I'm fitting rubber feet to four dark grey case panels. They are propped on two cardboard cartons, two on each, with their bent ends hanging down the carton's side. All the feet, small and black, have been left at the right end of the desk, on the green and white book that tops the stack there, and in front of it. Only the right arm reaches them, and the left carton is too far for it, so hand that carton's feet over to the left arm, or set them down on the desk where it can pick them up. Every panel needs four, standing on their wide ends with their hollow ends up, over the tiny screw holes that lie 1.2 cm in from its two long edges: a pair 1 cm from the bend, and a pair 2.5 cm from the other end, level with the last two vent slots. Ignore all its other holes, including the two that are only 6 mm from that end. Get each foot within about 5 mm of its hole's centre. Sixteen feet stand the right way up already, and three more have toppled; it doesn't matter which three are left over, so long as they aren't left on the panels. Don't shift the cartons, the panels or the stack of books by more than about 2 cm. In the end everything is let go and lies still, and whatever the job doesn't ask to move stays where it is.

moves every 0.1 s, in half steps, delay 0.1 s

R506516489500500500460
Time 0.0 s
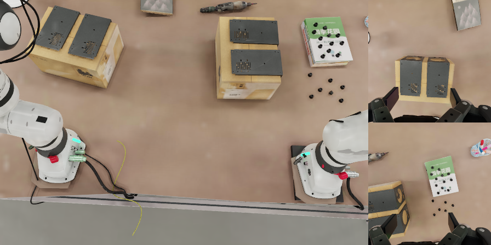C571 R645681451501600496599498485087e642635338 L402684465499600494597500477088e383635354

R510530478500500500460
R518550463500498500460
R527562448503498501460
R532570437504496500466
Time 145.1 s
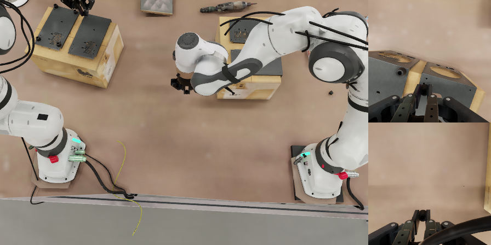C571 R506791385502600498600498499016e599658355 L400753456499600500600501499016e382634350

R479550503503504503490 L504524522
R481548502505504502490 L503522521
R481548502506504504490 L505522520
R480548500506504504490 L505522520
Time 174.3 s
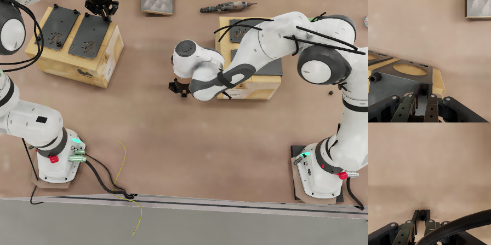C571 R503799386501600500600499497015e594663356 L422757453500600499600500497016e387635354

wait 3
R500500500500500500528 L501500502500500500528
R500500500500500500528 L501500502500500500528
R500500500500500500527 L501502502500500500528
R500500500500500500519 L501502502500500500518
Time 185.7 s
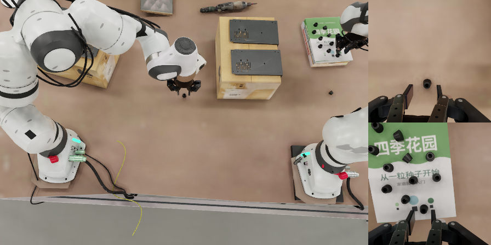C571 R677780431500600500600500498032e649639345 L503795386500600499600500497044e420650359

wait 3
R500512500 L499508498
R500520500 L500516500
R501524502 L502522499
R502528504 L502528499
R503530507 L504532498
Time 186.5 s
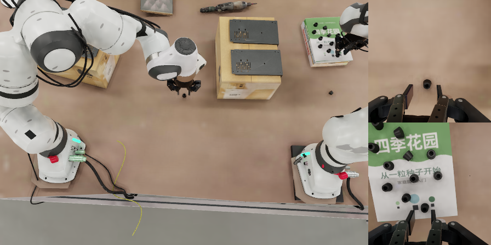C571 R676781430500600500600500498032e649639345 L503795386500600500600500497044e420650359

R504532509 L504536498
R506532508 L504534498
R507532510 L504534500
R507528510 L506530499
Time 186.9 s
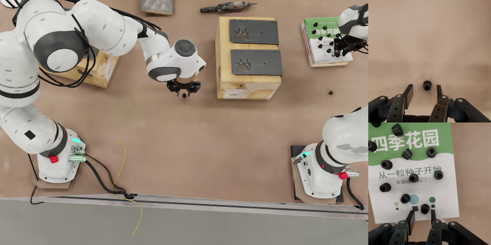C571 R676783429500600500600500497032e649639347 L503797386500600500600500497044e421651359

R505524511 L507526501
R505520511 L507522501
R505518511 L507518501
R505516511 L507516501
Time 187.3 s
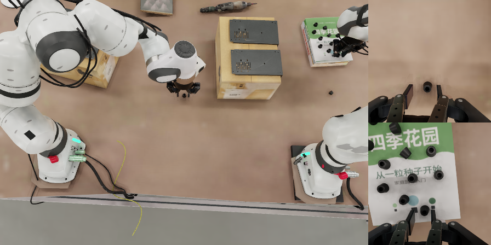C571 R676785429500600500600500497032e649640348 L503799385500600500600500497044e422652360

R507514510 L507516501
R506514508 L507514501
R504510509 L508512503
R503504507 L508506503
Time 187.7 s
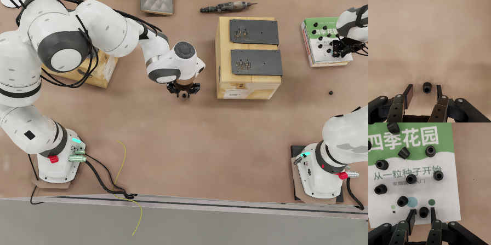C571 R676786430500600500600500497032e649640349 L503800385500600499600500497044e423653360

R502500508 L505502502
R503498505
hold
hold
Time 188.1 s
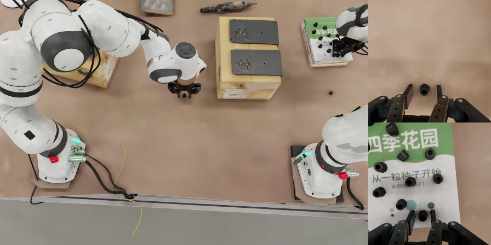C571 R677787431500600500600500497032e650641350 L504801386500600499600500497044e423654361

hold
R498498496
R498498496
R498498496
R498498496
R498498496
R498498496
R498498496
R498498496
R498498496
R498498496
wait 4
R499498498500500500468 L497498499501500502460
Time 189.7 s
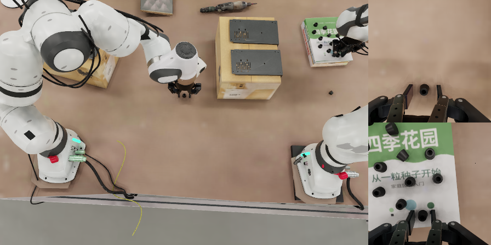C571 R677787431500600500600500498032e650641350 L504801386500600499600500497044e423654361

R499498498500500500468 L497498499501500502460
R499498498500500500470 L497498499501500502460
R500498500500500500480 L498498501500500500469
R500498500500500500484 L498498501500500500480
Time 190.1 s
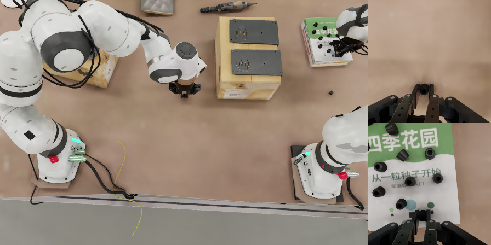C571 R677787431500600500600500498016e650641350 L504801385500600499600500497019e423654361

R500498500500500500484 L498500501500500500484
R500498500500500500484 L498500501500500500485
L497500499500500500485
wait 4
R490476498 L496482502
R480450496 L495466503
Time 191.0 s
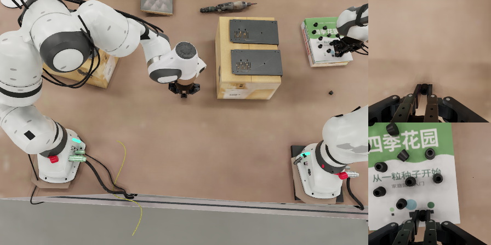C571 R677786431500600500600500498016e649641349 L503801386500600499600500497016e423653360

R451422490 L479444507
R425404482 L467428511
R411410475 L457428511
R407422470 L451434509
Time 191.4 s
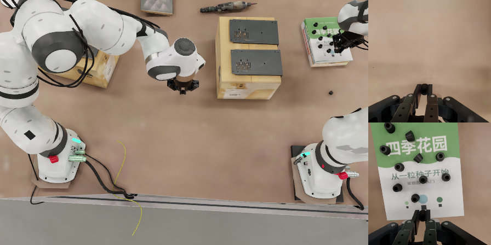C571 R670777431498600499600502499016e647638343 L501794388499600502600501498016e420649358

R417440468500504496490 L452446507
R421452468500504496490 L452454505495502498490
R422458470500504496490 L453458504495502498490
R426460473500504496490 L455460503495502498490
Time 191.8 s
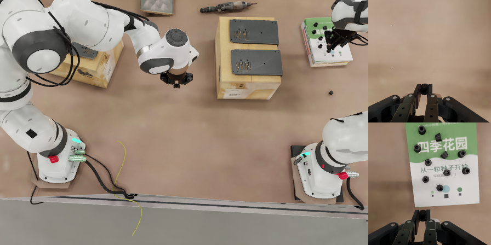C571 R657767427498600499600502499016e644634331 L495786391499600502600501498016e413643354

R422460474500504496490 L454460506495504498490
R420460475502504495490 L454460506495504498490
R423464476502504495490 L454462506495504498490
R420466475502504495490 L454462506495502498490
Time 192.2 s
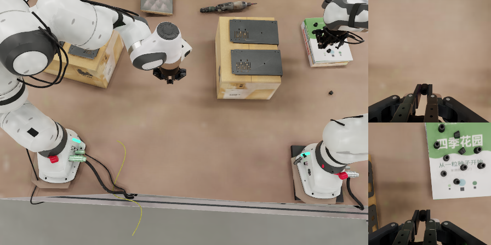C571 R644761424498600499600502499016e642632324 L488781393499600502600501498016e407640351

R420466475500504496490 L452462507495502498490
R422468479500506496490 L455462508495504498490
R418468480501506497490 L453462508494504496490
R416470481501506497490 L453462508494504496490
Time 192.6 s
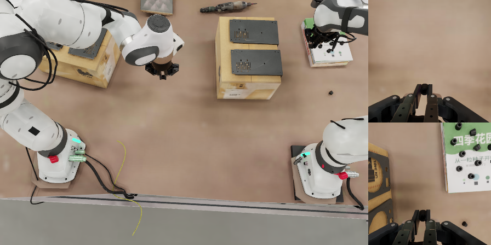C571 R632756421499600499600501500016e640631318 L480776396498600502600502499016e402636346

R416472481 L455464508497504497490
R413474483 L455464508
R409474485 L455464508
R410476486 L456464509496504495490
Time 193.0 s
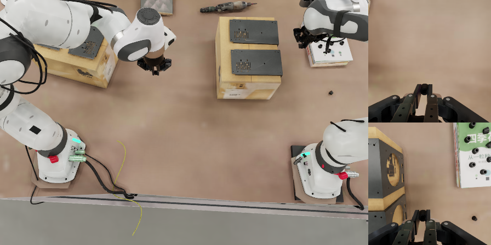C571 R619752418500600499600500500016e639631314 L473771398498600501600502498016e397634341

R406476488 L452464511496502495490
R403476490 L451464514497502497490
R405478491 L453464513
R404480492 L453464513497504497490
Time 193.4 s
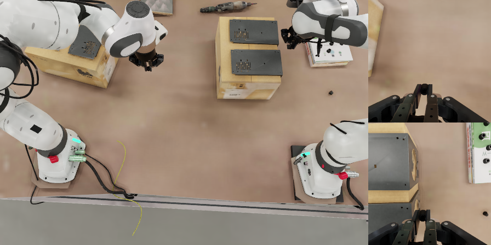C571 R606748415500600500600500500016e637631312 L466766400498600501600502499016e392632336

R401482491 L453464513496504495490
R404484492 L455466512496504495490
R401488491 L453466513496504495490
R398492490 L452464511497504497490
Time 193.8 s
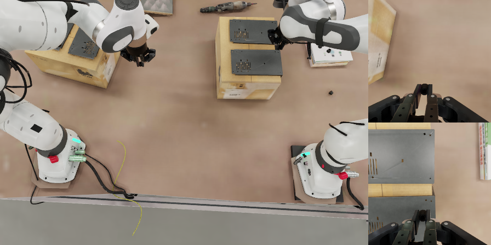C571 R593745412501600500600499500016e636631311 L458761402498600501600502499016e388631331

R399496491 L455466512497504497490
R396500490 L455466512498504496490
R395502491498506501490 L455466512497504495490
R396504490496506502490 L454468510497504495490
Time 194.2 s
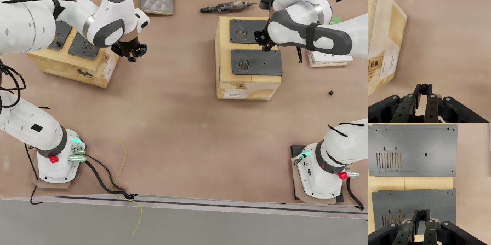C571 R580744409501600501600499500016e634631312 L451756405498600501600502498016e384630326

R396506489496506502490 L452470511497504495490
R393508488496506502490 L452470511497504495490
R396508489496506502490 L454472510496504495490
R395510487 L452472511496504495490
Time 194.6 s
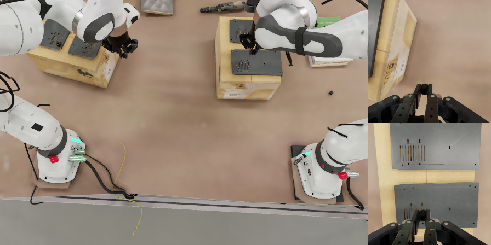C571 R566743405500600501600500499016e632632315 L443752407498600501600502498016e381630321

R394512485 L453474513497504495490
R399512487 L453476513497504495490
R397516488 L450478512498504496490
R397520486 L449478513
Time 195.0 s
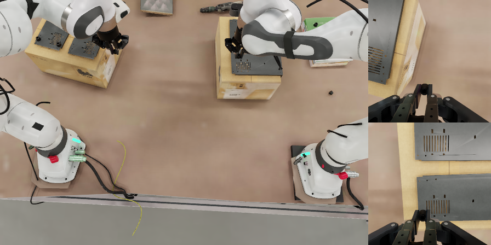C571 R553744401499600500600501499016e629632319 L435749408498600500600502499016e378630317

R399522487 L449480513
R397528486 L447482514
R397534486 L443484515
R399536487 L444486517
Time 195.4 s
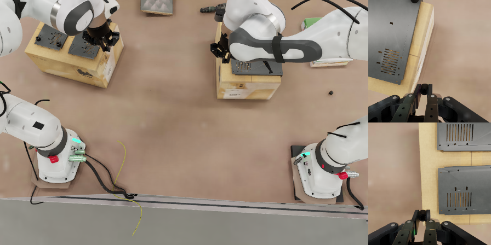C571 R540745396500600500600500499016e626634324 L427746410499600500600501499016e375631313

R397546488 L440488519
R396552489 L439490520
R398556490 L438492518
R399566491 L438494518
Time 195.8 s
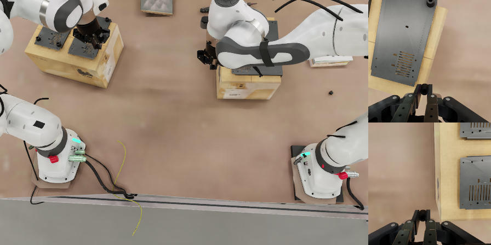C571 R529750392501600499600499499016e621636331 L419745412500600500600500499016e374631311

R401574491 L436496519
R404576493 L438496518
R411584493 L436500519
R416592495 L436502519
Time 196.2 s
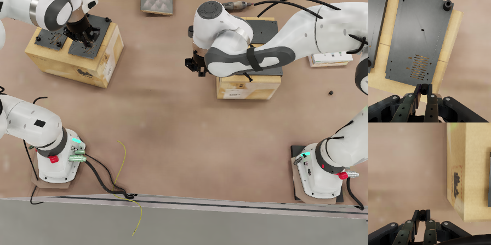C571 R519758388502600499600498499016e615640338 L410745413500600500600500499016e372632309

R423594496 L438504518
R431602499 L439510520
R436608501 L439514520
R442606503 L441518521
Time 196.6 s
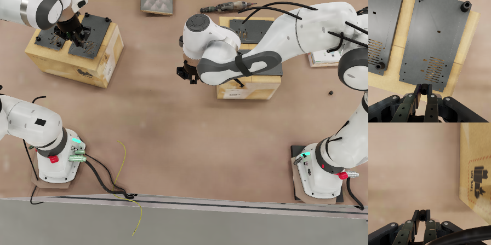C571 R511769386501600499600499499016e608646345 L401746414500600499600500499016e372632309

R449610504 L445526523502506499490
R453606504 L452530524504506498490
R459598506 L459534526504506500490
R463586506 L465532525503506501490
